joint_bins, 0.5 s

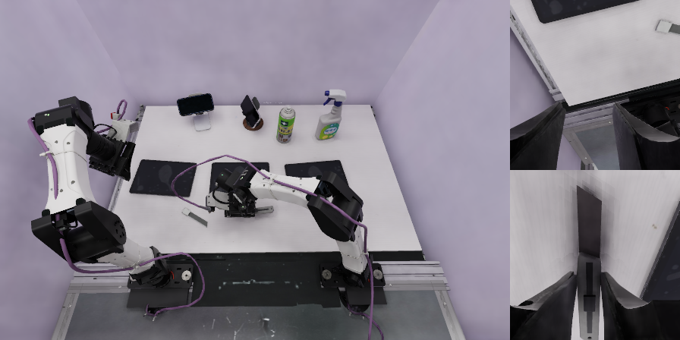R joints 59 119 86 -47 -5 -35, 211 36 33, 2 20 -98, 100 8 4, 23. L joints 22 90 96 -85 9 39, 257 406 231, 24 -8 -97, -29 -96 1, 45. Camera -112 9 857, 52 -1 -86, -1 -100 0

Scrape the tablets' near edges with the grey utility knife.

128 125 106 148 121 135 0 128 128 128 128 128 128 137
